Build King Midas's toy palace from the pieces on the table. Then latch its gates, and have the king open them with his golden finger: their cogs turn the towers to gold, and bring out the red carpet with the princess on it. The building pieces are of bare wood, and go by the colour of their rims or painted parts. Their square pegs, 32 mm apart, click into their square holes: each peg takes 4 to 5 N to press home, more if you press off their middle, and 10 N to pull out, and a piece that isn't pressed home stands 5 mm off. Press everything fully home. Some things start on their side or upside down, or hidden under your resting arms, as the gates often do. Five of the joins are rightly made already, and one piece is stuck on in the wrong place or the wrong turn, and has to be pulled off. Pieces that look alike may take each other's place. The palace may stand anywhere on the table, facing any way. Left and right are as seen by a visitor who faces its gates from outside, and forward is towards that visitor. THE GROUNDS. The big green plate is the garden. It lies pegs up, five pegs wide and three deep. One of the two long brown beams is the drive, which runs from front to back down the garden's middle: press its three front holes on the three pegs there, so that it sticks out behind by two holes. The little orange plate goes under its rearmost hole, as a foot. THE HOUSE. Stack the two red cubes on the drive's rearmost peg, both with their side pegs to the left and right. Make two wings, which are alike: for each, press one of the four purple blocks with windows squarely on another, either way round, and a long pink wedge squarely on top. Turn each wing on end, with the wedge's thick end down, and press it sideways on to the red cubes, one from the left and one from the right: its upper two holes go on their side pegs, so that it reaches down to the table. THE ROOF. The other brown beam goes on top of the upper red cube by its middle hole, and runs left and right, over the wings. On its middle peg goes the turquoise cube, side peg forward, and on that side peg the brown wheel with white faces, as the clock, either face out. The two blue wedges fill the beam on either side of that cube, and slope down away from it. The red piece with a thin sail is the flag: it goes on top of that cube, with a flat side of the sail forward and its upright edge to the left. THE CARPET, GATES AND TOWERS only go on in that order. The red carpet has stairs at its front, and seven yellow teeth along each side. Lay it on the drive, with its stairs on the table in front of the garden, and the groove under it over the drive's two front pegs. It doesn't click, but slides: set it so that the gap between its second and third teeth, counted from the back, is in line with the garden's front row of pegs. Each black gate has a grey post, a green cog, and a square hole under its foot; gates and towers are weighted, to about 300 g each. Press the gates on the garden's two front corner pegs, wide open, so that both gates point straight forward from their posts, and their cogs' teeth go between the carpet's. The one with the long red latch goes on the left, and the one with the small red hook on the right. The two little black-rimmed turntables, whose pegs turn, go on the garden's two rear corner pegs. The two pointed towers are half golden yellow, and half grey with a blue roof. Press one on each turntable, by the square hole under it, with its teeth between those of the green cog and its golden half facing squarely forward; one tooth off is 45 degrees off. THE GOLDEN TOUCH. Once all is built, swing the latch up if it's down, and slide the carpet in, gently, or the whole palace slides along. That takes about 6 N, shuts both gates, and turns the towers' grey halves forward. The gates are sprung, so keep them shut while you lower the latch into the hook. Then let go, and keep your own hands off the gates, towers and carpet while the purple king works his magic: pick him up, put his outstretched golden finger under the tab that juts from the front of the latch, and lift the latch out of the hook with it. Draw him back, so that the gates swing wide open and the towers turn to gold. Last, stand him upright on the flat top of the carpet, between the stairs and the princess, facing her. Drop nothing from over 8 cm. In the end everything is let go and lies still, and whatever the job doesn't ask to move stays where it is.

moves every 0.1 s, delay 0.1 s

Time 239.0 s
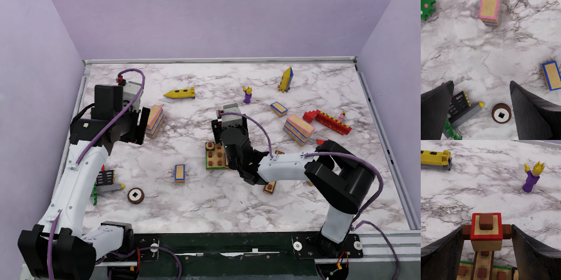C560 R517710392488518598598488514054 L446691370506575566597511478065

R504480520514509512490
R505481516511508511490
R506482513509506509490
R506486512508506507490
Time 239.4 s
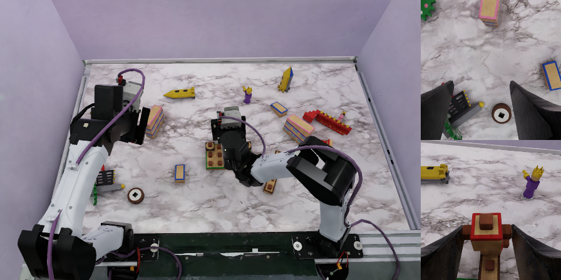C560 R516711395492509599599493509054 L446691370506575566597511478065

R506488511506505506490
R507491510505505504490
R507492509505504504490
R508494508505504504490
